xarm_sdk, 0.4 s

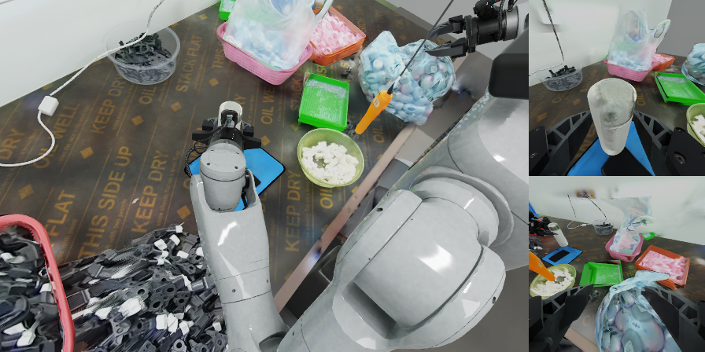R 254 -504 283, 69 42 -59, 51 -86 -2, 79. L 430 64 163, 64 -64 -43, -71 -70 0, 53. Camera 74 405 747, 28 -45 -85, -67 -73 16
right.set_servo_cartesian([254.0, -504.3, 283.0, -178.5, -54.1, 29.3])
right.set_gripper_position(850)
left.set_servo_cartesian([430.4, 64.1, 162.7, -179.6, -64.7, -45.6])
left.set_gripper_position(571)

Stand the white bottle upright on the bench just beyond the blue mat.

left.set_servo_cartesian([515.4, 78.7, 131.1, -180.1, -65.1, -30.3])
left.set_gripper_position(129)
